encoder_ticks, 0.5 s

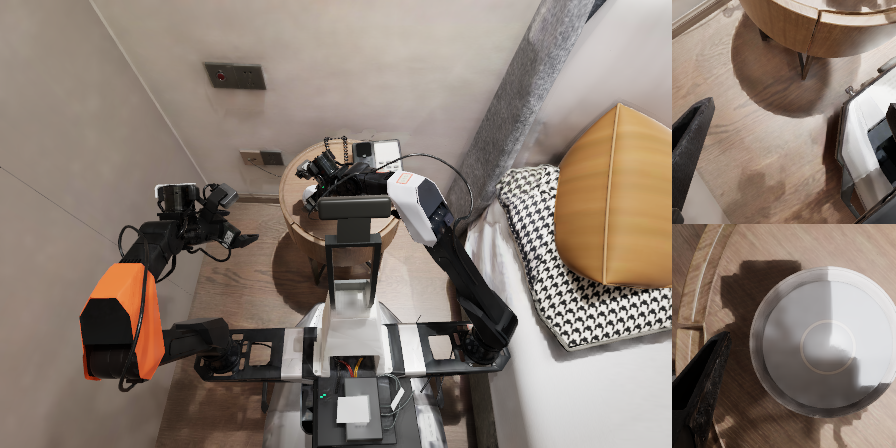R joints 50 134 -120 32 -10 -2, 388 85 178, 38 40 -83, 72 -70 -1, 100. L joints 0 63 -49 30 -24 32, 245 266 289, 49 -41 -77, -64 -77 0, 101. Camera -133 28 992, 47 0 -88, -3 -100 -2
2619,3574,684,2410,1939,2026,100,2048,2768,1486,2389,1770,2408,101

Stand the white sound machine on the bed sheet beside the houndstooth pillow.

2613,3577,707,2388,1942,2022,101,2048,2768,1486,2389,1770,2408,101
